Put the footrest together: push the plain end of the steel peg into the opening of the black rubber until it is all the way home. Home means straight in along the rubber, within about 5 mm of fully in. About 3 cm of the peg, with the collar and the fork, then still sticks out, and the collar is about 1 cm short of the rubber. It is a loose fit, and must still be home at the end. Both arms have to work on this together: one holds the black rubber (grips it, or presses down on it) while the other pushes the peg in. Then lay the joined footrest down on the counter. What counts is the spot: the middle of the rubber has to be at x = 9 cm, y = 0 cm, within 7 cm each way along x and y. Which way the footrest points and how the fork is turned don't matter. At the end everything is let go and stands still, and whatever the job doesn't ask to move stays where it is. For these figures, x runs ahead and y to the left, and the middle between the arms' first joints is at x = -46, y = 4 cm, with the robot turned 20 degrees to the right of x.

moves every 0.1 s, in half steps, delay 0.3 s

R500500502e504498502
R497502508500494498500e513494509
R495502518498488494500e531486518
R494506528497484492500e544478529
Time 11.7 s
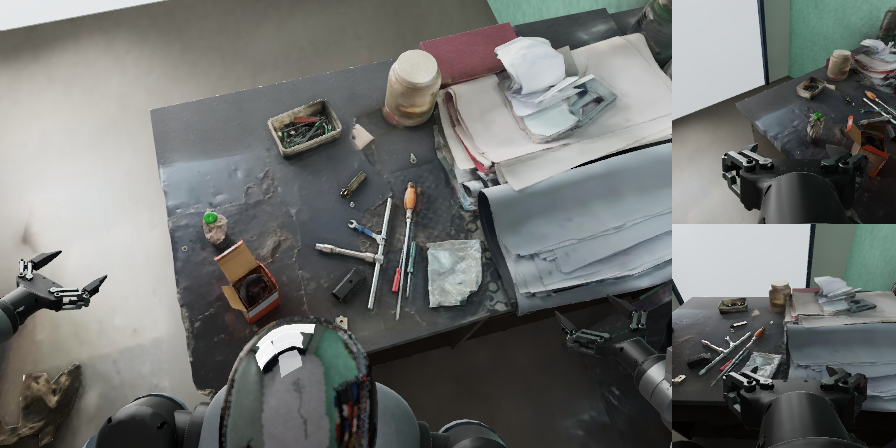C566 R613742326475558577595502530103e596712187 L388743345537558572589500455104e383712204

R490508535497480490500e556472538
R485510543497474488500e563466550
R479514549495470488500e570462563
R472520556493466486500e575458577
R462524560493462484500e574456591
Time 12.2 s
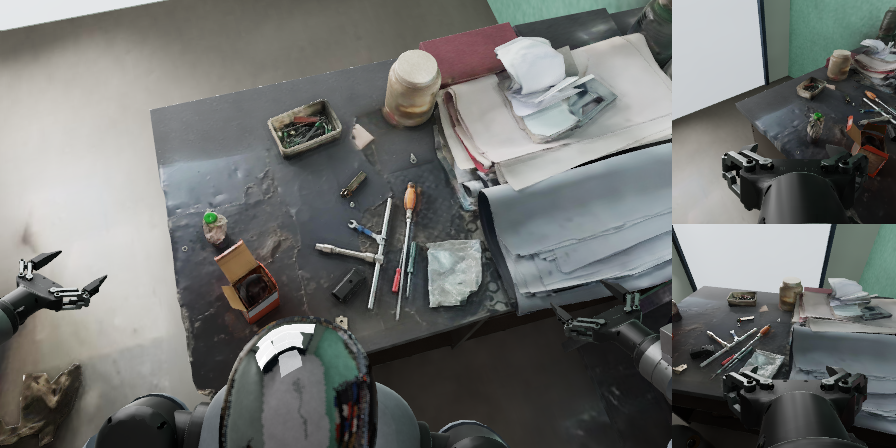C566 R611743333468561573590496543103e606707194 L388743345537558572589500455104e383712204

R454530561493458484500e572456603
R446536563493454486500e567458617
R436542562493452486500e558460630
R426550559493450486500e547464641
R416556555491448485500e534468651
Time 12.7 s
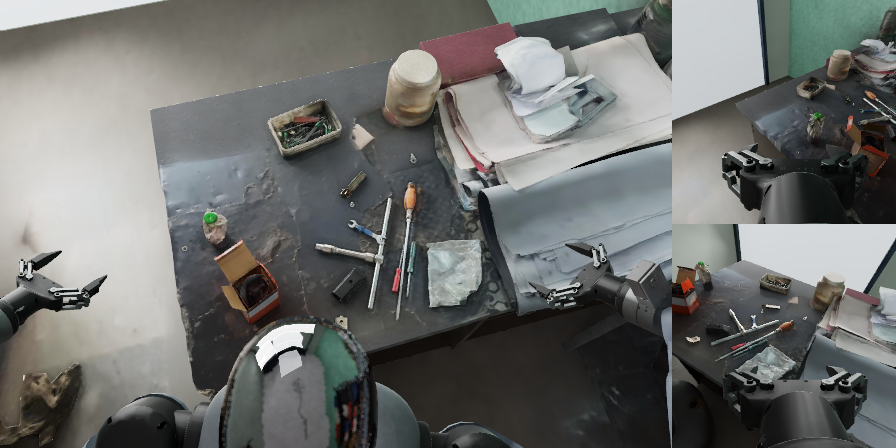C566 R600748348455570556569487572103e624697217 L388743345537558572589500455104e383712204

R411562548491446485500e522474658
R401564542491444485500e506484661
R398566533491444487500e490488662
R394566527493444490500e476496657
R395572515493446490500e462504650
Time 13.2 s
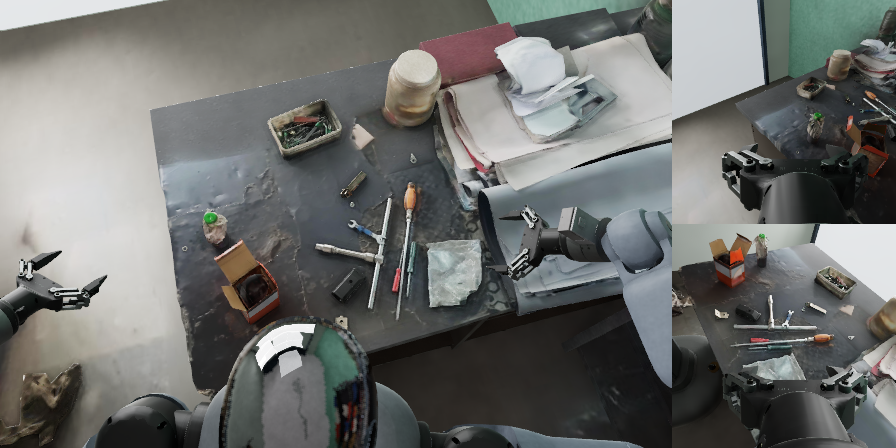C566 R578761362445579526525486596103e633689254 L388743345537558572589500455104e383712204

R391572505493446490500e451510643
R392568499493448492500e439516634
R396564491492450493500e432520622
R405560486492454493500e429522608
R411556482494458494500e428524594
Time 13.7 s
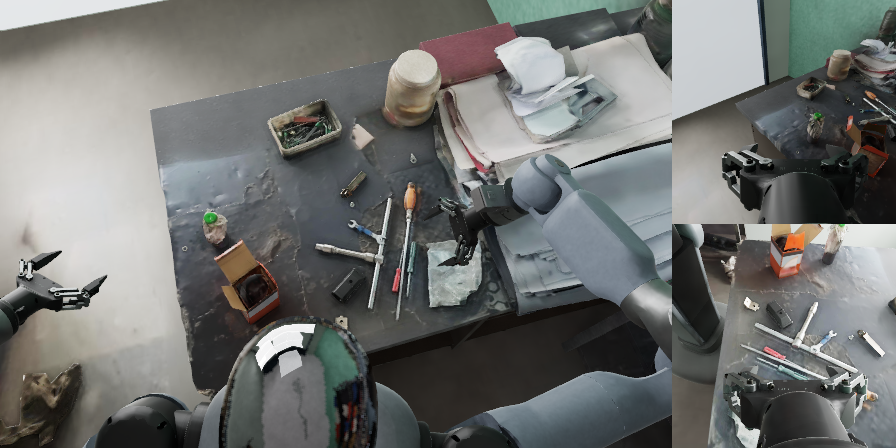C566 R550778367448585493473492596103e625689293 L388743345537558572589500455104e383712204

R417550481496460496500e429524578
R427542479496464498500e434524564
R439536482496472498500e443520550
R453528483498478498500e451516539
R467520486498484498500e466512526
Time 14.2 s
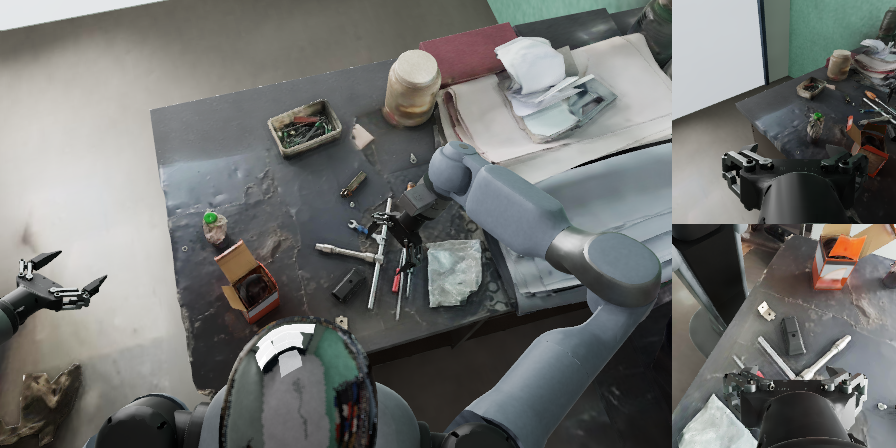C566 R525792363460587470437498578103e607694318 L388743345537558572589500455104e383712204

R482512493498490498500e479508515
R494506498e492504505
hold
hold
hold
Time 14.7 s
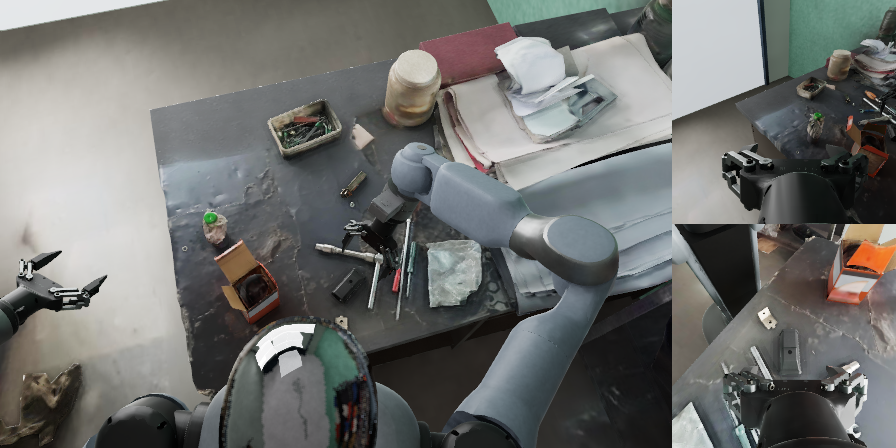C566 R516797359467587463426500567103e598697326 L388743345537558572589500455104e382712204

hold
L502500504e498500502
L505498512500502498500e489496511
L514496525500504496500e476492523
L518496537500506496500e466488534
L525498550500508494500e455484547
L532498560499510492500e448482561
L540500567497510492500e443478572
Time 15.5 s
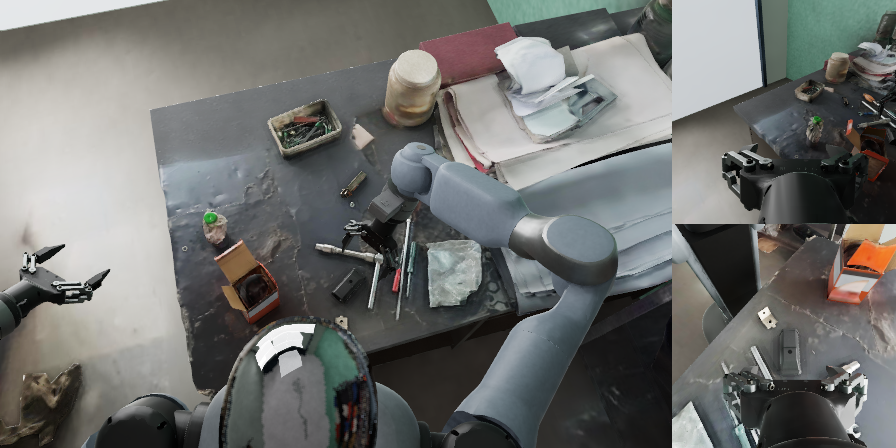C566 R516797359467587463426500567103e597697326 L390742349539557572588499453104e379711208

L547502575497510492500e442472584
L557506580495512492500e444468597
L565510582493512492500e447466611
L573516587491512491500e452462621
L581524587486510493500e461458634
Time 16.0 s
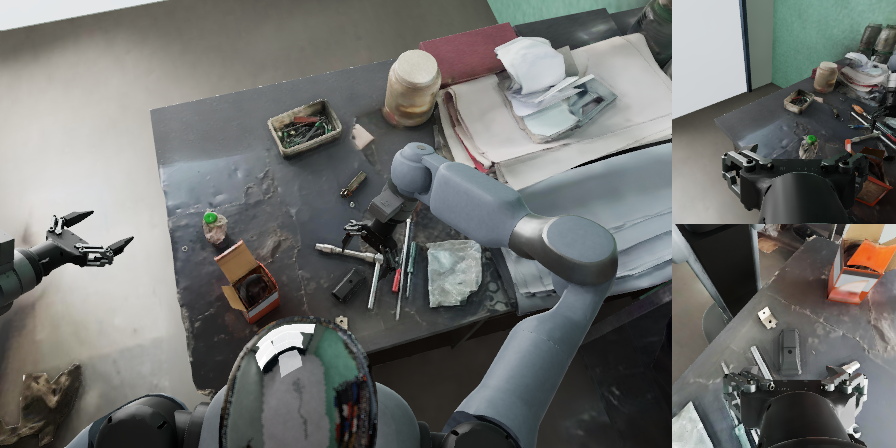C566 R516797359467587463426500567103e597697326 L401742366550555567583491445104e366705226

L589532586484510495500e473456643
L595540580484510499500e486456647
L599548577482508501500e500454650
L606554569480508505500e516456655
L608560563482508507500e532454656
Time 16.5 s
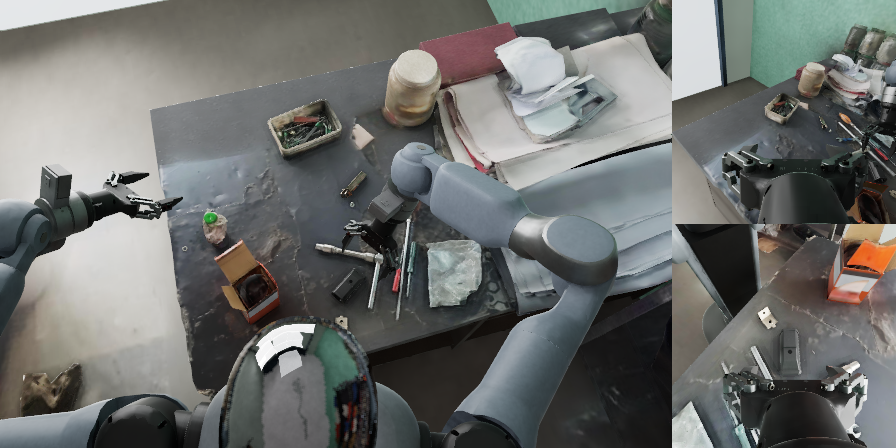C566 R516797359467587463426500567103e597697326 L423746389560558555576480438104e356695259

L607562557481506511500e548452651
L605566551483504515500e563458646
L606570541483504517500e577462639
L602576531485504519500e590464628
L597572524487504521500e601468617
